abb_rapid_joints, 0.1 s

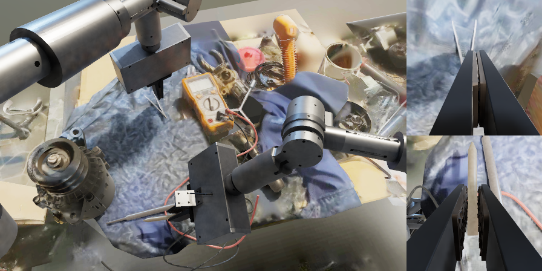R joints 146 -112 -128 -51 52 51 -30, 362 194 49, 8 61 -79, 99 -14 0, 7. L joints 18 98 -30 -27 -67 69 -60, 646 174 66, 9 3 -100, 31 -95 0, 0. Camera 196 187 647, 47 -13 -87, -26 -97 0
T_ROB_R: MoveAbsJ [145.9,-112.1,-128.5,-50.8,51.9,51.2,-30.3], vmax, fine, tool0;
T_ROB_R: g_MoveTo 7.3;
T_ROB_L: MoveAbsJ [17.9,98.0,-30.2,-27.3,-67.0,69.0,-60.1], vmax, fine, tool0;
T_ROB_L: g_MoveTo 0.0;

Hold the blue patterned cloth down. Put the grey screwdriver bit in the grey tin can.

T_ROB_R: MoveAbsJ [145.5,-112.0,-127.1,-52.6,50.7,53.0,-30.0], vmax, fine, tool0;
T_ROB_R: g_MoveTo 0.0;
T_ROB_L: MoveAbsJ [17.6,96.7,-30.3,-29.7,-66.6,70.4,-61.7], vmax, fine, tool0;
